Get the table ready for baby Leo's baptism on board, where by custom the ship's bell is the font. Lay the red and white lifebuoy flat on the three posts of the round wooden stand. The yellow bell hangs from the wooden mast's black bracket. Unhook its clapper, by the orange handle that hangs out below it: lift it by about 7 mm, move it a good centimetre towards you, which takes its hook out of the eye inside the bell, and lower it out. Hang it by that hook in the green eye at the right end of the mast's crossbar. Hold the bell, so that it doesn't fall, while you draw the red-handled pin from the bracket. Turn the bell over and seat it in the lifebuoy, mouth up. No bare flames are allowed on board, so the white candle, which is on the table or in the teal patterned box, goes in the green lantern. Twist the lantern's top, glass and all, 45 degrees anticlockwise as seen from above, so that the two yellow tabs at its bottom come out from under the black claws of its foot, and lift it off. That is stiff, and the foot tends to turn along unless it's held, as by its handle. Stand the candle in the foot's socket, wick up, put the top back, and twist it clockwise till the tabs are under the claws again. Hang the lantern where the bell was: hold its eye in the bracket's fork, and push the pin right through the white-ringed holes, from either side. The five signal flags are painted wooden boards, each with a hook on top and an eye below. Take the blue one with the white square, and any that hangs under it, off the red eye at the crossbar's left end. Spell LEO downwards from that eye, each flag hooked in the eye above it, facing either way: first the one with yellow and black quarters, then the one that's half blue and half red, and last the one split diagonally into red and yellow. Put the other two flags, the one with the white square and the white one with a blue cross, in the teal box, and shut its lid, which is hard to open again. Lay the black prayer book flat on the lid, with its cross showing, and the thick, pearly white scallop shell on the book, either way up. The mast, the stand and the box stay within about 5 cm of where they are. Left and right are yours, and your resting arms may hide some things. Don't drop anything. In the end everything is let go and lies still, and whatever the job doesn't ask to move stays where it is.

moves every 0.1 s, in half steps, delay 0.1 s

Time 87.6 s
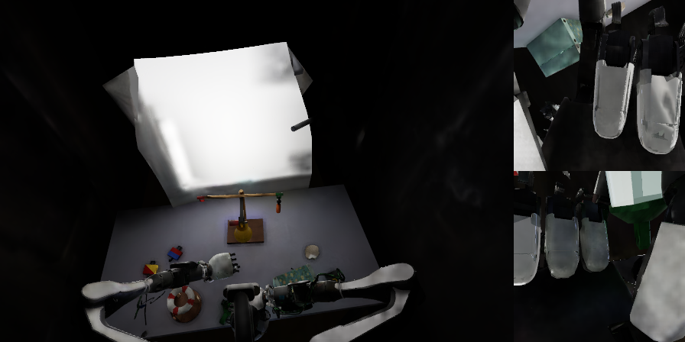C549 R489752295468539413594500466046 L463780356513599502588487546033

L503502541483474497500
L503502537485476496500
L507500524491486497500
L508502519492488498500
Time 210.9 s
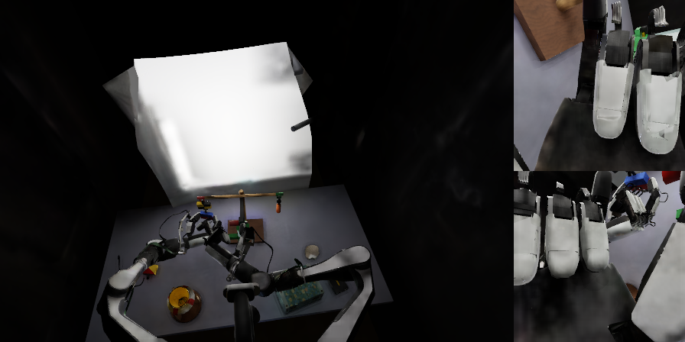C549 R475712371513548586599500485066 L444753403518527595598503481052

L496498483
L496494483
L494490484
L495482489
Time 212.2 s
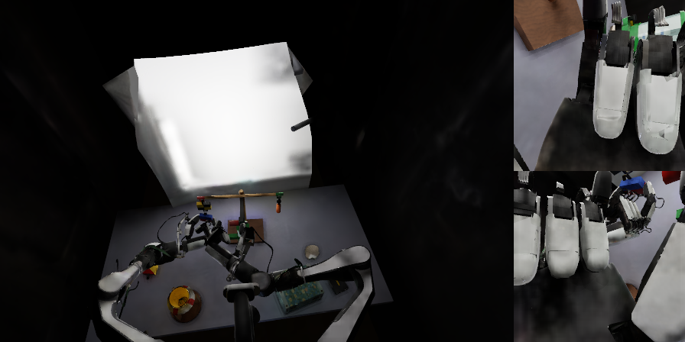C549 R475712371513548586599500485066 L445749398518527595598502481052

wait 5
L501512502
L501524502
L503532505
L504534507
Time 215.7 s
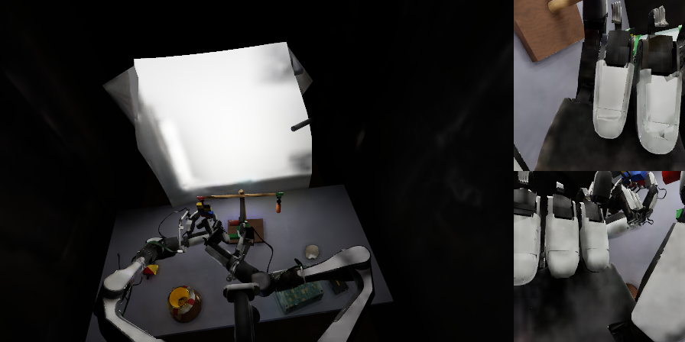C549 R475712371513548586599500485066 L445748403518526595598502481052

L499500488
L494500487
L491504494
L490508499
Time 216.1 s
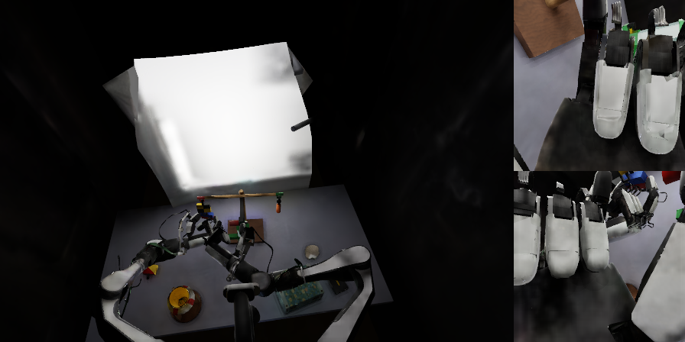C549 R475712371513548586599500485066 L446749401518526595598502481052

L495510503
L499512506
L504514507
L504514507
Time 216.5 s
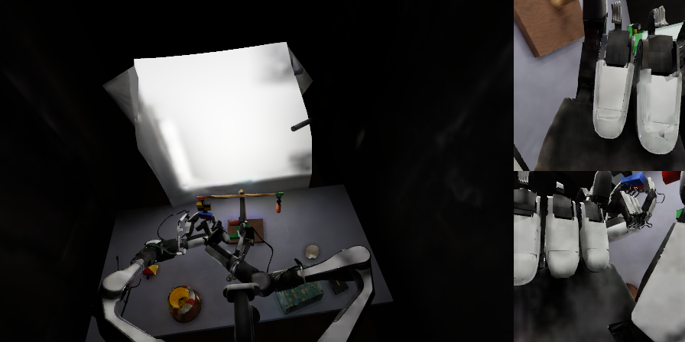C549 R475712371513548586599500485066 L444750401517527595598503481052

L503512505
L502510503
L503508501
L502506499
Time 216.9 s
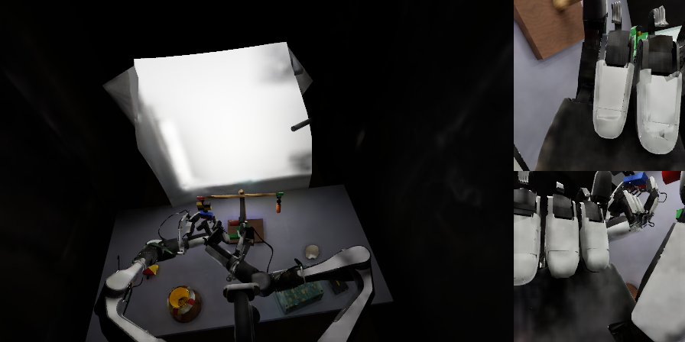C549 R475712371513548586599500485066 L444751402517526595598503481052

L503506498
L502506499
L502504499
L502504499
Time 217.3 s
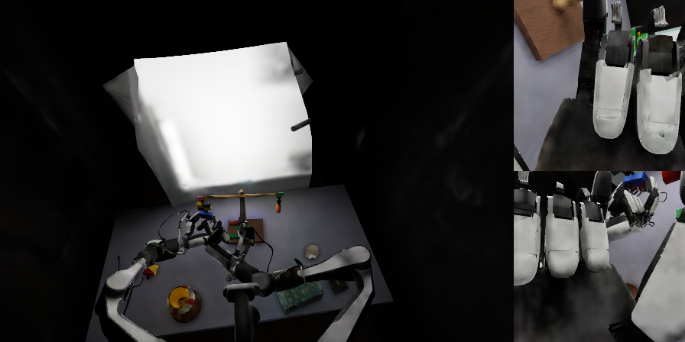C549 R475712371513548586599500485066 L444751402517526595598502481052

L502504499
hold
hold
hold
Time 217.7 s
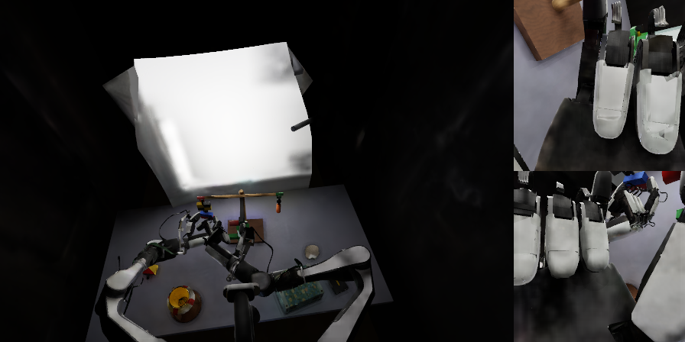C549 R475712371513548586599500485066 L445751402518526595598502481052

L500504500
L500508500
L502506499
L501506497
L499506498
L499506498
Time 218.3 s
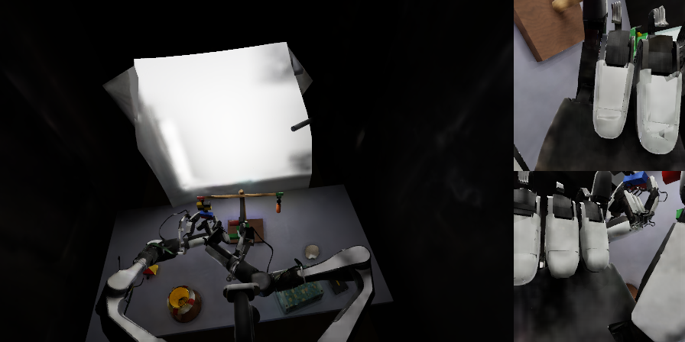C549 R475712371513548586599500485066 L444751403518525595598502481052

L499506498
L500506500
L500506500
L500504500
L502504499
L502504499
L500504500
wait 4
L500500500
hold
hold
hold
L500500500500500500524
L500500500500500500524
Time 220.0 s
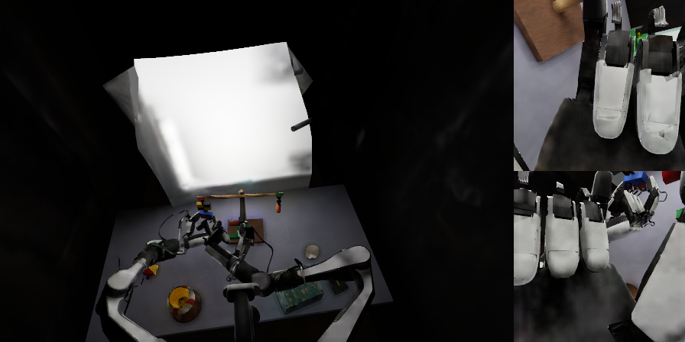C549 R475712371513548586599500485066 L444751403518525595598502481052

L500500500500500500516
L499482503504500495510
L498478504506500494507
L496484505505500497506
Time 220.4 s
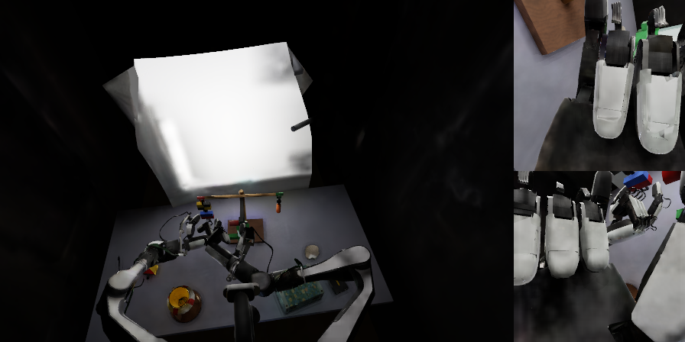C549 R475712371513548586599500485066 L445755402517529594598504481063

L495490503502498499505
L497494502500498500505
L492496477500500500505
L489498452500500500505
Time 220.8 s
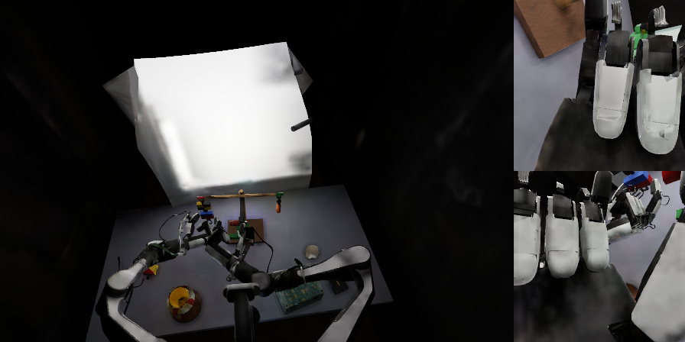C549 R475712371513548586599500485066 L444752402517526595598502481064

L485502452496498498500
L482504466495494496500
L472504483491486487500
L460506491487478480500
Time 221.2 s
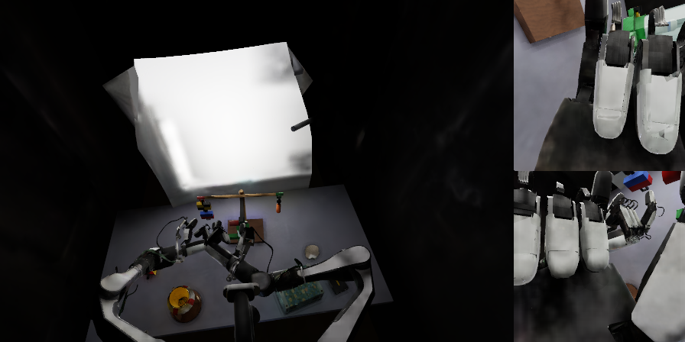C549 R475712371513548586599500485066 L442752395516527595599499484065

L457508493487474477500
L458508494486474476500
L458512494485474474500
L456512496486474476500
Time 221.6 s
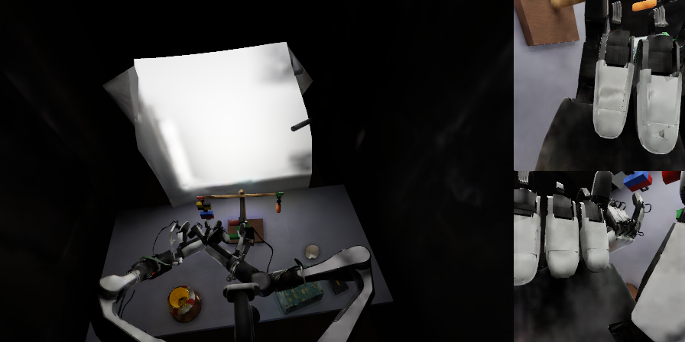C549 R475712371513548586599500485066 L434753395504533594598482502065

L457514497486474476505
L458512499486472476505
L458514502488472474505
L461514502488472474500
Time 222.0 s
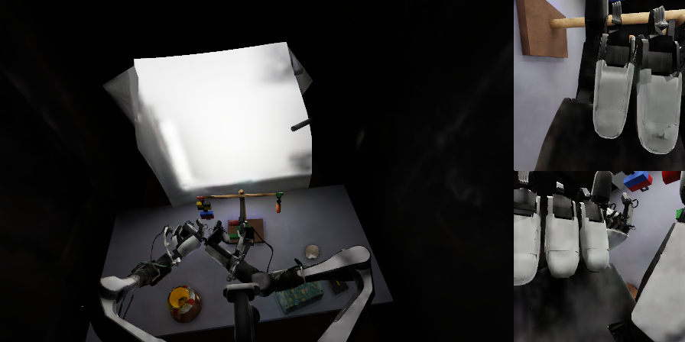C549 R475712371513548586599500485066 L426754395494540592593468520065

L462516504489472473500
L464516504489472473500
L466516503489472473500
L466514503491472472500
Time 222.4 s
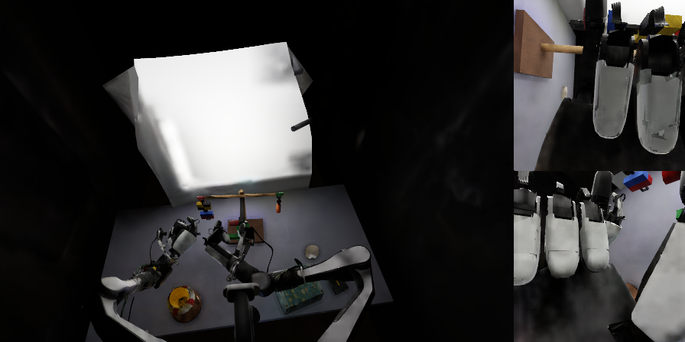C549 R475712371513548586599500485066 L416756397483548586577453542066

L469516504491472472500
L469516504491472472500
L472516502492472474505
L472516502492472474505
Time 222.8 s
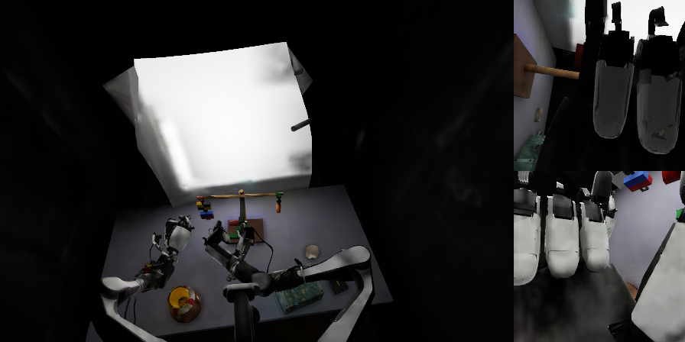C549 R475712371513548586599500485066 L408758397476557579558443559066

L474518498492472474505
L474518498492472474500
L478520496492472474500
L477518494492470474500
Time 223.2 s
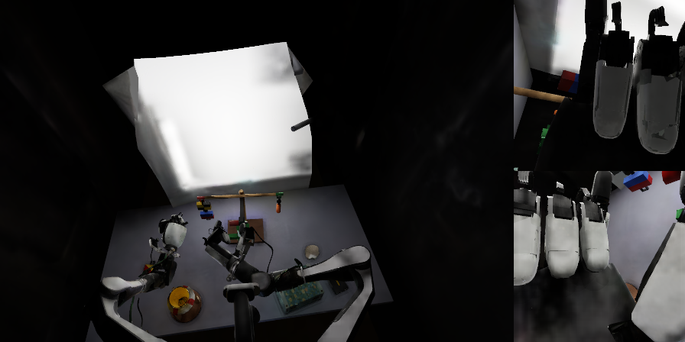C549 R475712371513548586599500485066 L401761397471564571534438571066

L478520493494470473500
L480520492494470473500
L482520488495470474500
L484518487495472474500
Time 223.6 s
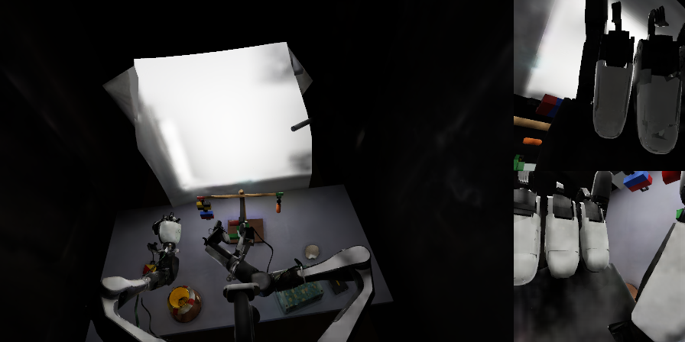C549 R475712371513548586599500485066 L395764396469572561506437577066

L484520484495472474500
L483518482495470474500
L485520481495470474500
L487520480497470473500
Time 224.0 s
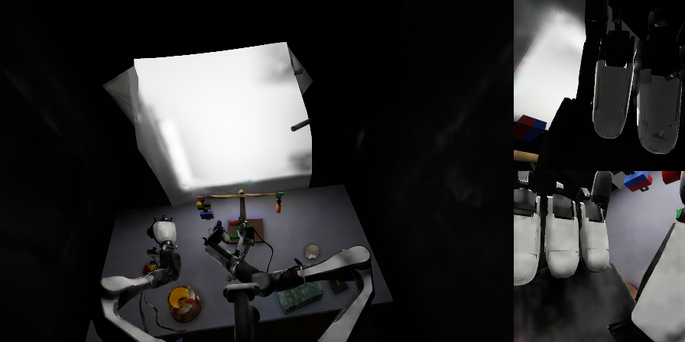C549 R475712371513548586599500485066 L391767392470580552479441578066

L487520477498470475500
L489520476496470476500
L489520473496468476500
L489518473496468476500
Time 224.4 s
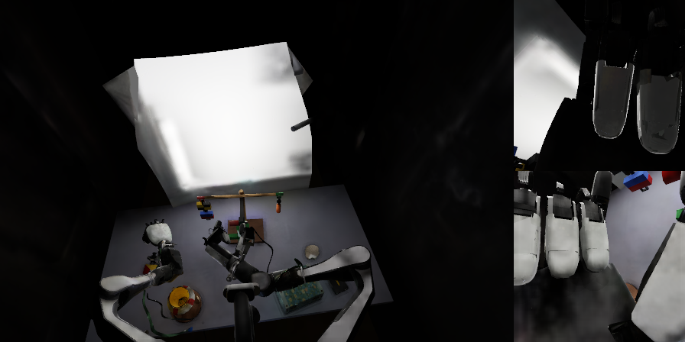C549 R475712371513548586599500485066 L387771388473585544454448572066

L491516472498470475500
L490516471498470475500
L491516468498468475500
L488512467498468475500
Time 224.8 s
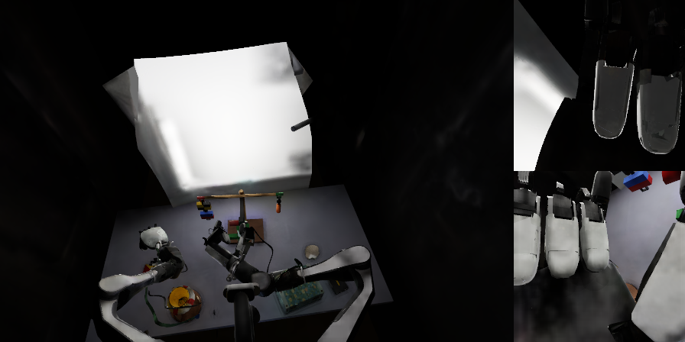C549 R475712371513548586599500485066 L385775382479591537431459560066

L489512466499468477500
L488512464497468478500
L490512463497466478500
L490510463499466477500
